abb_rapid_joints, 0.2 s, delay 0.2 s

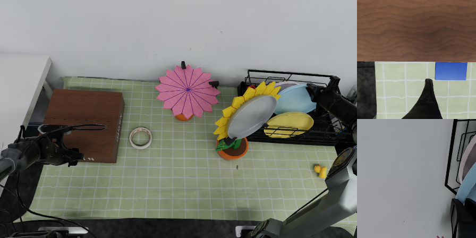R joints -42 114 -80 83 47 -13, 478 -520 276, 89 16 -42, -43 3 -90, 4. L joints 3 89 -33 -5 26 6, 257 307 125, 20 -1 -98, -3 -100 0, 55. Camera 5 -2 893, 47 -7 -88, -1 -100 8
T_ROB_R: MoveAbsJ [-41.8,114.5,-79.7,82.5,46.9,-12.6], vmax, fine, tool0;
T_ROB_R: g_MoveTo 4.0;
T_ROB_L: MoveAbsJ [3.3,89.4,-32.9,-4.6,25.5,5.5], vmax, fine, tool0;
T_ROB_L: g_MoveTo 54.8;

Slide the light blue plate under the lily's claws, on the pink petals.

T_ROB_R: MoveAbsJ [-37.7,108.3,-92.8,66.7,51.3,4.9], vmax, fine, tool0;
T_ROB_R: g_MoveTo 1.4;
T_ROB_L: g_MoveTo 55.9;
